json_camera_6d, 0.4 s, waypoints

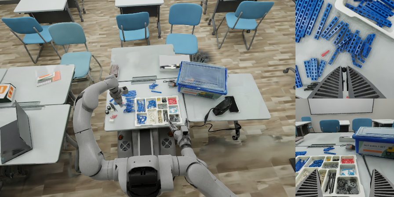R 219 158 1205, -6 -59 80, 100 -6 4, 119. L -228 63 1404, 6 52 85, 52 71 -47, 9. Camera 1271, -3 -53 -85
{"right": {"position": [0.219, 0.158, 1.205], "rotation": [-0.027, -0.804, -0.594, 0.998, -0.061, 0.036], "gripper": 0.119}, "left": {"position": [-0.228, 0.063, 1.404], "rotation": [0.849, -0.473, 0.234, 0.525, 0.710, -0.470], "gripper": 0.009}}

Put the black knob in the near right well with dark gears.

{"right": {"position": [0.219, 0.158, 1.205], "rotation": [-0.027, -0.804, -0.594, 0.998, -0.061, 0.036], "gripper": 0.119}, "left": {"position": [-0.070, 0.089, 1.380], "rotation": [0.881, -0.457, 0.124, 0.454, 0.741, -0.495], "gripper": 0.007}}
